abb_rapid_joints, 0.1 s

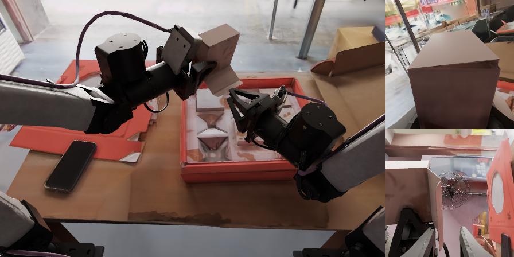R joints 37 86 13 81 -6 90, 287 -79 215, 74 66 14, 11 9 -99, 22. L joints -41 85 45 39 8 15, 330 -13 283, 64 -77 -1, -74 -62 -25, 43. Camera -152 -14 579, 69 4 -73, 3 -100 -3
T_ROB_R: MoveAbsJ [36.6,86.1,12.6,81.4,-5.6,90.4], vmax, fine, tool0;
T_ROB_R: g_MoveTo 21.8;
T_ROB_L: MoveAbsJ [-41.2,84.7,44.5,39.5,8.4,14.9], vmax, fine, tool0;
T_ROB_L: g_MoveTo 42.7;

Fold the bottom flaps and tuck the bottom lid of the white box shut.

T_ROB_R: MoveAbsJ [36.8,88.2,15.0,82.2,-4.3,90.6], vmax, fine, tool0;
T_ROB_R: g_MoveTo 15.2;
T_ROB_L: g_MoveTo 37.3;
